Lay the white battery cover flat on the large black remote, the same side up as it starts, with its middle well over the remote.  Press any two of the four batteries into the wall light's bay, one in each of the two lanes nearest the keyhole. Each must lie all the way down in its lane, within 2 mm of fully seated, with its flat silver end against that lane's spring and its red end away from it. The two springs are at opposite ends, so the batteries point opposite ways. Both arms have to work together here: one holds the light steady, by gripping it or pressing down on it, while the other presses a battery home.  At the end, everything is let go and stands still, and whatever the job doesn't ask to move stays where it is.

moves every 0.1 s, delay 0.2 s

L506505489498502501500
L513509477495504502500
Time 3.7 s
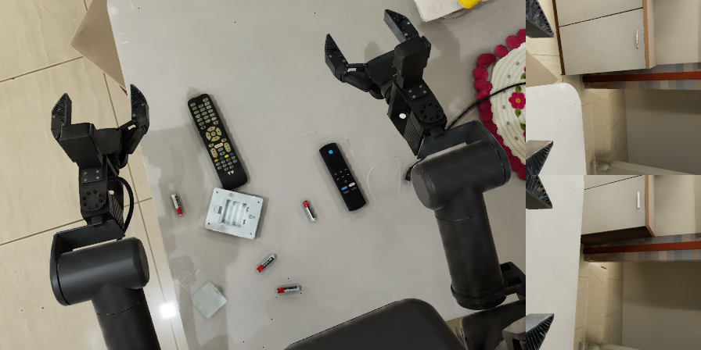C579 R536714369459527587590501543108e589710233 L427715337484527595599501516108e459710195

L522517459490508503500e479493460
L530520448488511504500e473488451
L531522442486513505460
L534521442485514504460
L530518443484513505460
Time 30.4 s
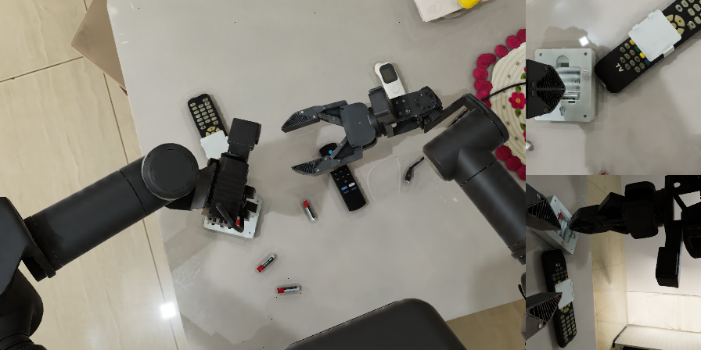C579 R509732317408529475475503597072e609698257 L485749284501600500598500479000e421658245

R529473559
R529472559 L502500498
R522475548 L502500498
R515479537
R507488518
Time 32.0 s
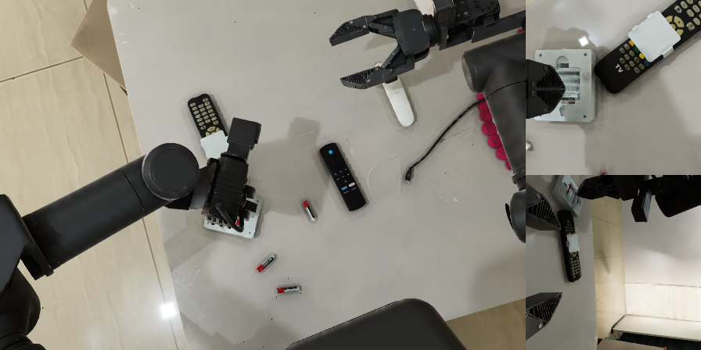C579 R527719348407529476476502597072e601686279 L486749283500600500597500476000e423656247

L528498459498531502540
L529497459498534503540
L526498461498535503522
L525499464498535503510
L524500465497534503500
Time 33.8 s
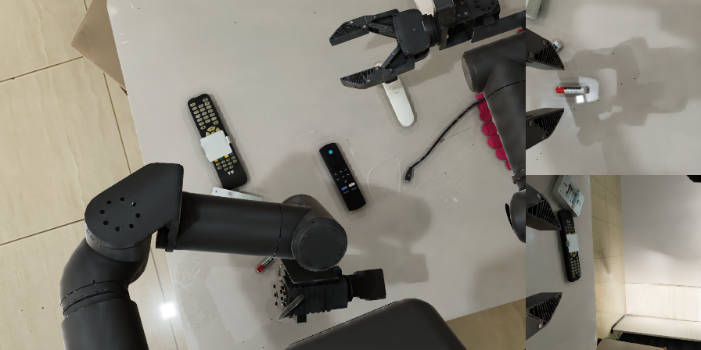C579 R527719348407529476476502597072e602687276 L510753248488599499512501401047e455663262

R481518458500500500494 L512518499499499499481
R475522447 L507513499500499499493
R473524439 L504507499e505497502
R473523438 L502503500e505492505
R473523438 L499499502500501501477
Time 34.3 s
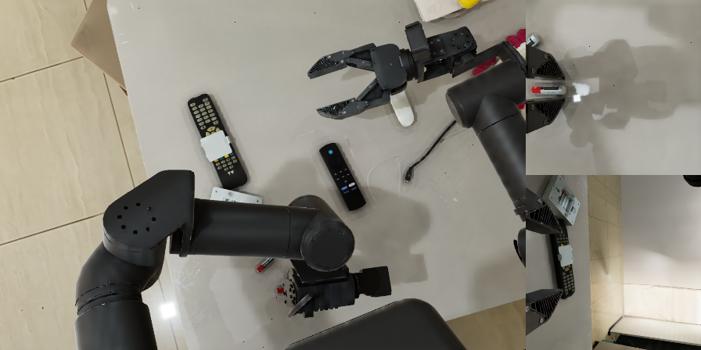C579 R514724329407528477476499597065e608694264 L514761248489599498515500401022e458667261

R472523438 L499499501500501501477
R471523439 L500500501500500500486
R471523439 L499500500500500500491
R472527441 L500500500500500500491
R473530442499499501500 L500500500500500500491
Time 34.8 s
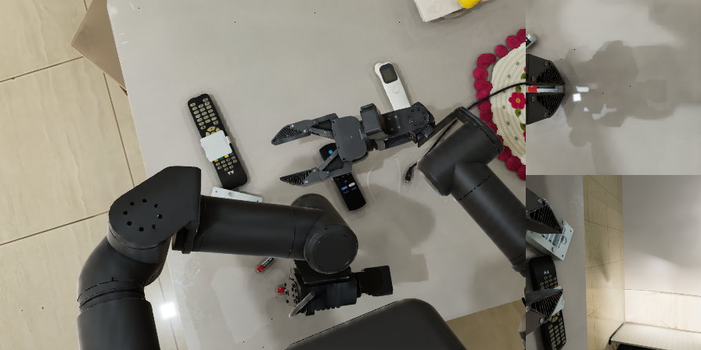C579 R499734300407529477476499597065e611701247 L514761248488599498514500401009e459665262

R481529458
R490528474
R497517491 Le501495502
R500507496 Le501495502
R501502500
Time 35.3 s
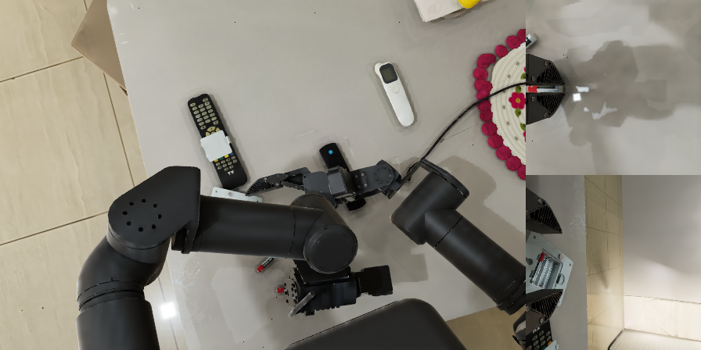C579 R490746283407527476475500597065e608705238 L514761248488599498515500401009e459665262

R501502500
R501502500
R501502500
R501502500
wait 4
R496506500 L500494500
R492511499499501499500 L500488500
R491510499 L494479503501508499491
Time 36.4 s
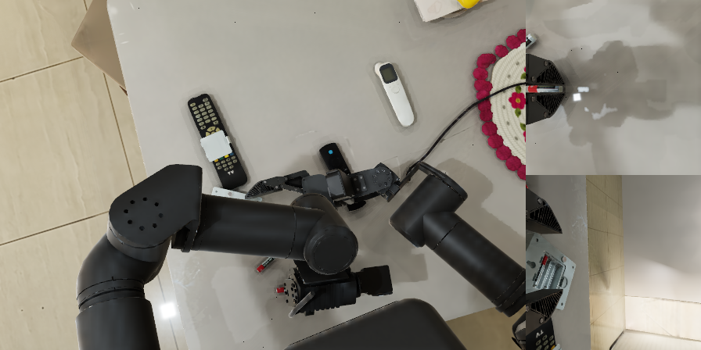C579 R490748283407528476475500597065e607705237 L514760248488599498514500401009e458663263

R494508499 L489473505501516497491
R496505500 L482476509500524496491
R497503500 L478481512500530495491e470479497
R498502501 L478485513499531494491
R499503501 L473484516499537494491e467404502
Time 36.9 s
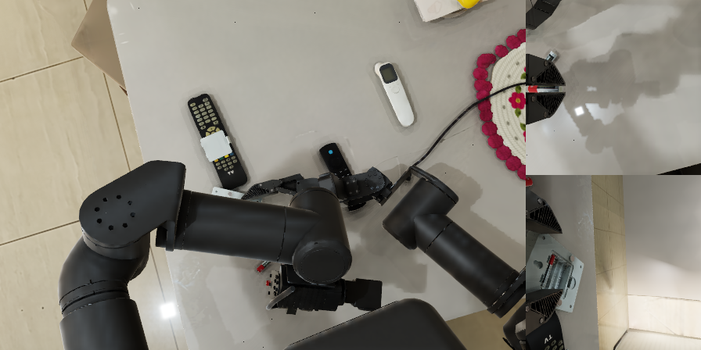C579 R488752283407528477476501597065e604706237 L508751250492600501484499401009e452654263

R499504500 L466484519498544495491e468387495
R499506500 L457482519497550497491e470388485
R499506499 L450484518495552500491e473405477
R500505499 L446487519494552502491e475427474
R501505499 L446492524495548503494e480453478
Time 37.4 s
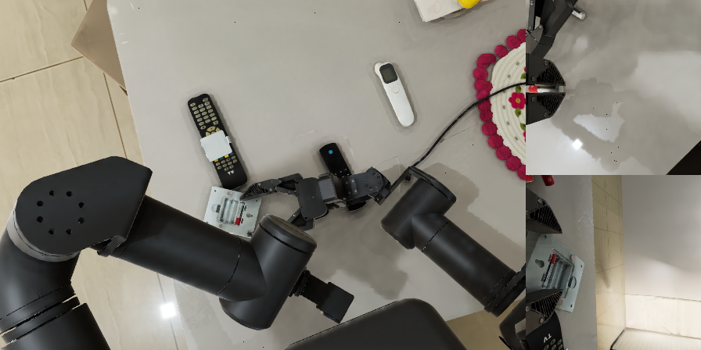C579 R487753283406527477476500597065e603707238 L503747260506600501438505422006e442629262

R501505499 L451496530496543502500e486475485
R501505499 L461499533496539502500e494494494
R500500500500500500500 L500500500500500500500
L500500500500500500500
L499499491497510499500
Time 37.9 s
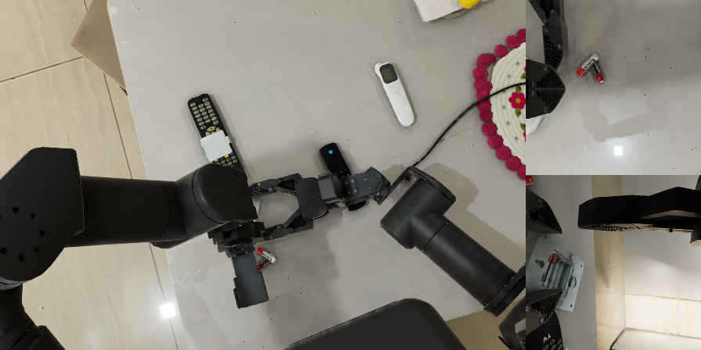C579 R487753283406527477476500597065e603707238 L489745270503600492405500469000e436615256

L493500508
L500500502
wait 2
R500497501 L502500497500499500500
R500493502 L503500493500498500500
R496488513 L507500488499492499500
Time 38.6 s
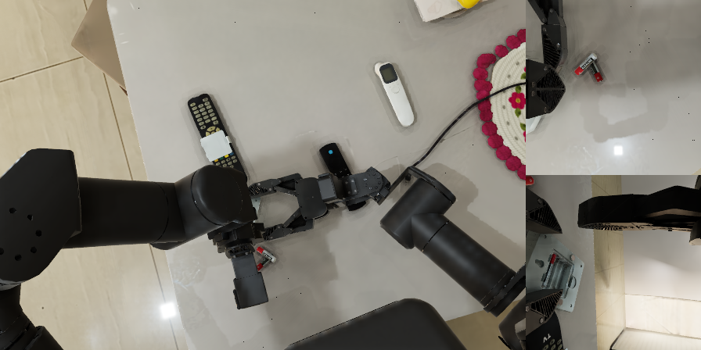C579 R487753283407527477476500597065e603707239 L489745268503600491404500472000e434616256

R492484524 L509500488499487499500e485514494
R490484529 L513501491499482499540e483521495
R490487527 L517503493498476498540
R493493518 L518505498498474498536
R496495511 L518507502499473498518
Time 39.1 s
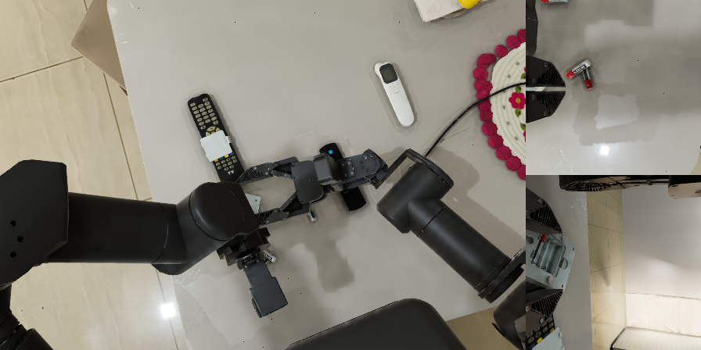C579 R484748292407528477476501597065e601706243 L493746264506599490415500447026e431622255

R498496504 L515508503499478498507
R498496502 L512509502499482498500
R498496501 L507508502499488499500
R498496501 L504506501499493499500
R498496501 L502503502500497499500e497509498
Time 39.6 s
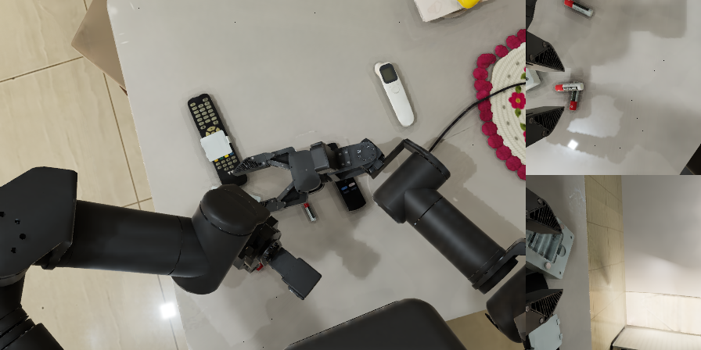C579 R484748295407528477476501597065e599706245 L499750265511599491440500420043e429632256

R498496501
R499497501
hold
hold
hold
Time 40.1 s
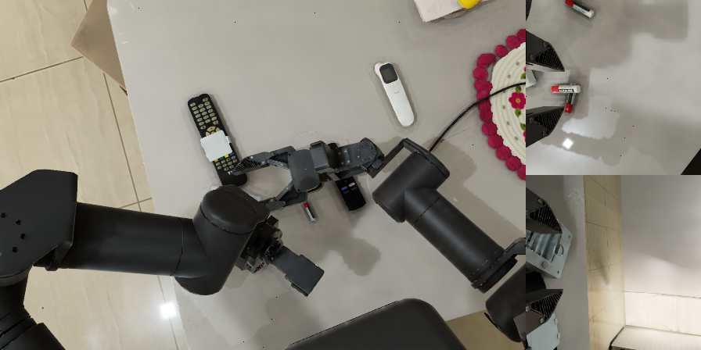C579 R483747295407527477476500597065e598706246 L499751265512599492442500419043e429635255

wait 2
L504508498500499500478
L508517495500498500478
L508517493499499499484
L506513495499500499494
L502508498
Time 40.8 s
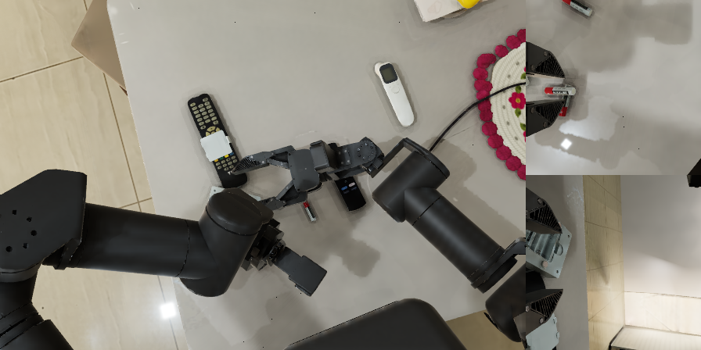C579 R483747295407527477476500597065e598706246 L501755264512599492444500417023e430638256

L501505497
L500502499500501500477
L500501499500501500478
L500500499500500500486
L500500499500500501491
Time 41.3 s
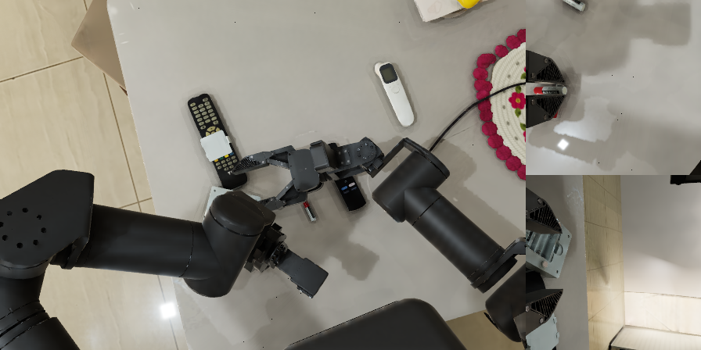C579 R483747295407527477476500597065e598706246 L502758264513599492444500417009e431641257

L500500499500500500491
L501500499500501500491e498503498
hold
hold
hold
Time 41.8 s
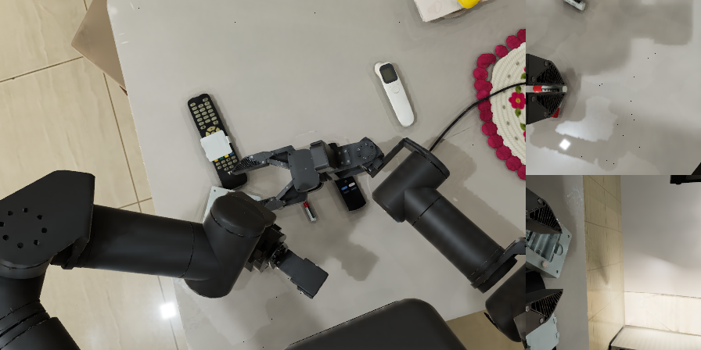C579 R483747295407527477476500597065e598706246 L502758264512599492443500418009e431641257

hold
hold
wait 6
L500495500
L500490500
R503499491500499499500 L496482500500506500491
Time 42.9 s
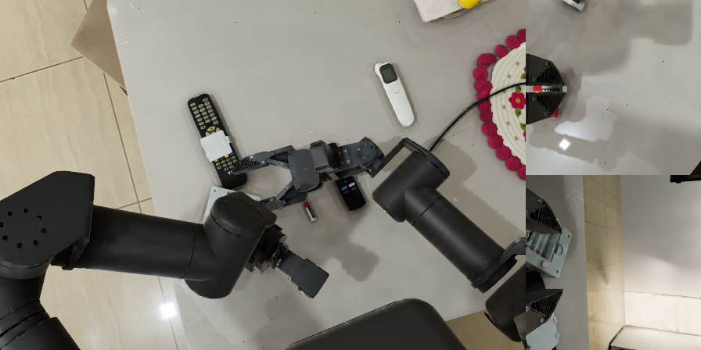C579 R483747295407527477476500597065e599706245 L502757263512599492443500418009e430639256

R505498483499499498500 L492477499501513500491
R508504476 L482477496503524501491
R509507473 L474480493503532502491
R508511477 L468486496503535503491
R505513483 L467491500503537502491e497471491
